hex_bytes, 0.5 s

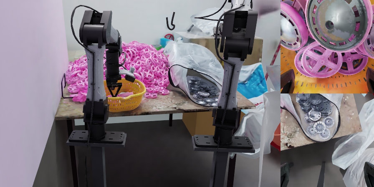R 369 247 1122, 4 90 44, 100 -1 -8, 98. L -120 478 1179, 0 100 4, 17 4 -98, 91. Camera 554, 0 38 92, 100 -1 0

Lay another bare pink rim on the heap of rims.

8008008008008008000048068068F67EC82880D11C
